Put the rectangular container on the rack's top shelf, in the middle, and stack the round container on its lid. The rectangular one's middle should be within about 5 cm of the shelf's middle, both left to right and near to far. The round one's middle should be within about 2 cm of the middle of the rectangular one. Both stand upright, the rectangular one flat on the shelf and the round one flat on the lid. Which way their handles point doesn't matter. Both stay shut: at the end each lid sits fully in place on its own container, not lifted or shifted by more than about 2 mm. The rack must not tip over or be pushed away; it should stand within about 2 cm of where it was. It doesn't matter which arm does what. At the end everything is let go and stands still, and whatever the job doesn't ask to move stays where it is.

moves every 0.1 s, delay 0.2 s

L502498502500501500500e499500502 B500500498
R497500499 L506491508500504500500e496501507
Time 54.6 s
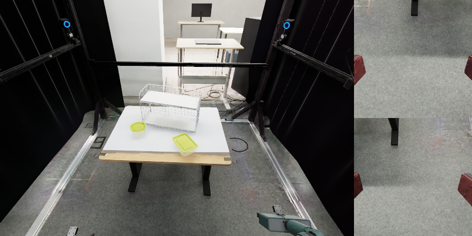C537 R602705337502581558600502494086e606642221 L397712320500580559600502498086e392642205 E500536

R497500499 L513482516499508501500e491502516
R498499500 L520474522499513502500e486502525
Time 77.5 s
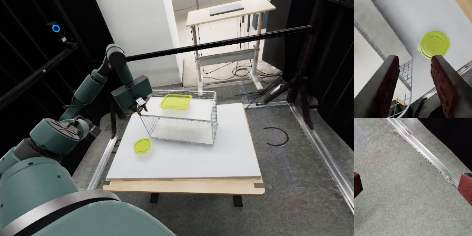C543 R643701241541581541569502428086e567639154 L435624395501600499420500440026e384592360 E544549

L488547499499509497500e491528475
L482552498500509497500e488529470
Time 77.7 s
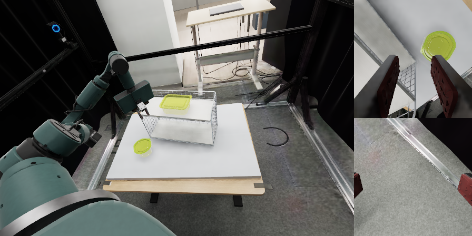C543 R643701241541581541569502428086e567639154 L434630396503600498417502444026e383595357 E544549

L475555496500510499500e486527466
L467554492500510501500e485524464
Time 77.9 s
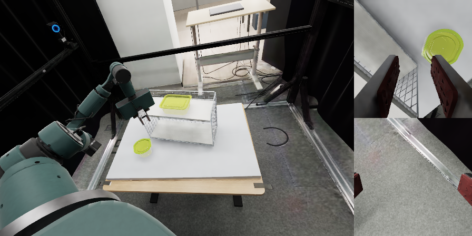C543 R643701241541581541569502428086e567639154 L430644396506600498412504452026e380603350 E544549

L462550491501509501500e484521463
L458546489501508503500e483516463
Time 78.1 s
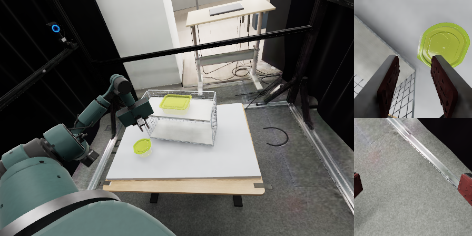C543 R643701241541581541569502428086e567639154 L426652395506600498409505458026e378607344 E544549

L457540487501507504500e485512466
L461531487501506504500e487508471
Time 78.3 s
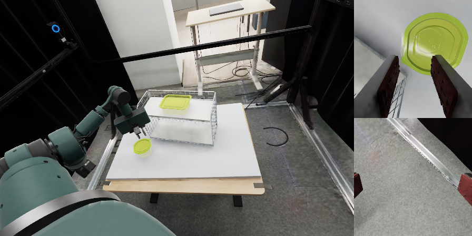C543 R643701241541581541569502428086e567639154 L415665393504600499406503467026e373612335 E544549

L470522490500504503500e490505478
L481513493500502502500e494502487
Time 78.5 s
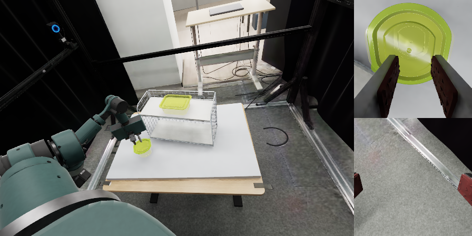C543 R643701241541581541569502428086e567639154 L409670391502600499404502470026e371614330 E544549

L493504497e497501495
hold
